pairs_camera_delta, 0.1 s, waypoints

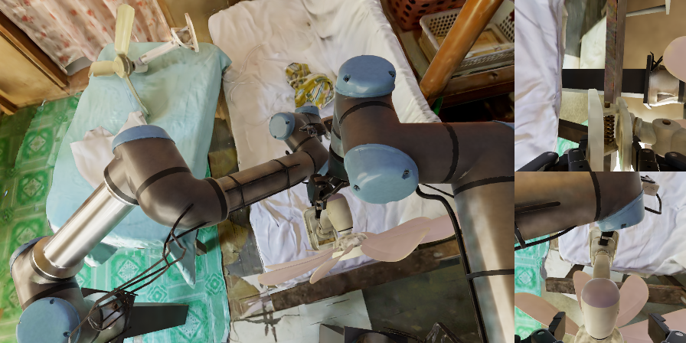R 182 58 654, 13 60 79, 95 -30 8, 87. L 185 128 940, 11 99 4, 4 3 -100, 45. Camera 1026, -5 -39 -92

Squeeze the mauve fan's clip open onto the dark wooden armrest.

R: position x=+88 y=-66 z=-37 rotation rx=-0.8 ry=-6.2 rz=+5.3 grip=+1 | L: position x=+4 y=+15 z=+15 rotation rx=-6.4 ry=+1.8 rz=-0.5 grip=-37
